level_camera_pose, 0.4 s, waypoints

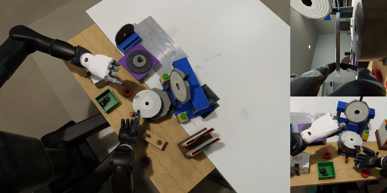R -36 807 168, 37 -6 93, -3 100 7, 5, tips -19 91 179, -20 119 188, -27 87 128, -44 92 126, -64 97 121. L -92 674 237, 79 47 -40, 30 -86 -42, 22, tips -2 105 163, -4 151 168, 13 111 115, 30 104 112, 46 110 111. Camera 917, -1 96 27, 100 1 0
R491702292537494593497600507005t500500500i500500500m500500500r500500500l500500500 L477668309579547460530414458022t500500500i500500500m500500500r500500500l500500500

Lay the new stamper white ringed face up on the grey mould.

R492706293539498592499600502000 L477669309579547461530414458028i500499500
